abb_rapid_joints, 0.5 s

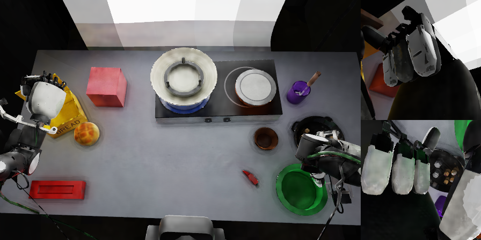R joints -41 -51 53 -43 -80 31, 278 -394 74, -8 18 -98, -39 90 20, 37, tips 44 103 67, 46 40 74, 26 75 5, 39 74 -10, 51 73 -28. L joints 77 -54 78 154 73 -55, 524 452 171, 64 52 -56, 75 -59 31, 0, tips 21 -84 72, 19 -57 73, 18 -73 13, 35 -73 3, 51 -72 -7. Camera 150 -8 870, 36 4 -93, 2 -100 -4
T_ROB_R: MoveAbsJ [-41.1,-50.8,53.3,-43.1,-80.0,31.1], vmax, fine, tool0;
T_ROB_R: g_MoveTo 37.1;
T_ROB_R: Set_thumb [43.7,103.0,67.2];
T_ROB_R: Set_index [46.5,39.8,73.6];
T_ROB_R: Set_middle [25.7,74.6,4.9];
T_ROB_R: Set_ring [39.1,74.2,-9.8];
T_ROB_R: Set_little [51.4,73.0,-27.9];
T_ROB_L: MoveAbsJ [77.1,-53.9,77.9,153.8,73.0,-55.4], vmax, fine, tool0;
T_ROB_L: g_MoveTo 0.0;
T_ROB_L: Set_thumb [20.8,-83.7,72.0];
T_ROB_L: Set_index [19.5,-57.0,72.9];
T_ROB_L: Set_middle [17.5,-73.0,13.2];
T_ROB_L: Set_ring [34.6,-72.6,2.8];
T_ROB_L: Set_little [51.3,-71.7,-7.1];

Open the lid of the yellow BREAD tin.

T_ROB_R: g_MoveTo 42.6;
T_ROB_R: Set_thumb [43.7,102.6,67.1];
T_ROB_R: Set_index [46.5,40.3,73.5];
T_ROB_L: MoveAbsJ [75.8,-54.0,81.4,155.0,70.7,-57.5], vmax, fine, tool0;
T_ROB_L: Set_thumb [20.9,-83.6,71.8];
T_ROB_L: Set_index [19.5,-56.9,72.9];
